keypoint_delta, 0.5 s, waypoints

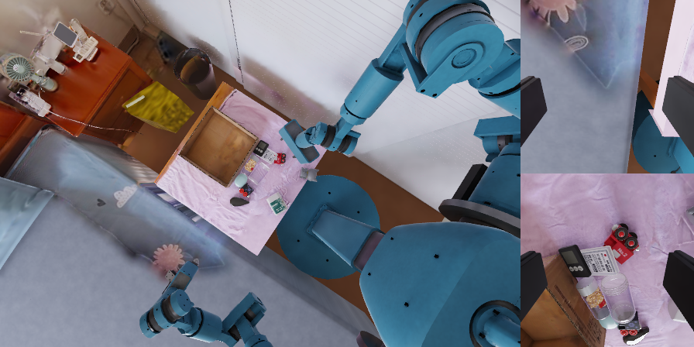R 111 883 144, -12 99 5, 58 11 -81, 72. L -258 863 -316, -2 100 1, 53 0 85, 72. Camera 1052, 0 100 5, 100 0 0

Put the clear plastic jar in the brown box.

R468502461451487465487502502 L499498501500501501499501501
